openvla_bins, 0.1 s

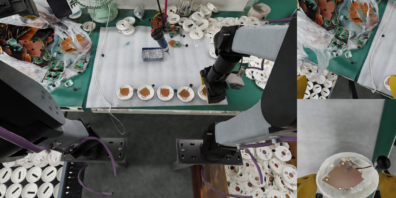R 223 -28 596, 0 49 87, 9 87 -49, 65. L -328 -183 367, -17 0 98, 92 -35 16, 93. Camera 768, 0 -45 -89

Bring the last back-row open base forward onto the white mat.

128 129 130 129 128 128 139 128 128 128 128 128 128 255
